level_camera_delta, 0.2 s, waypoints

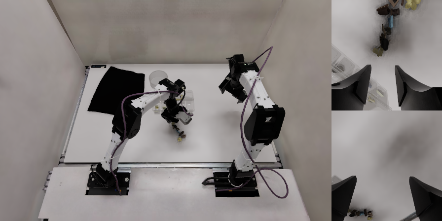R 339 788 571, 29 91 29, 71 -1 -70, 86. L 34 890 490, 28 93 -25, -64 -1 -77, 41. Camera 954, -1 85 52, 100 1 0

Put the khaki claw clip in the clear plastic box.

R500500500500500500499 L502515499500522499501
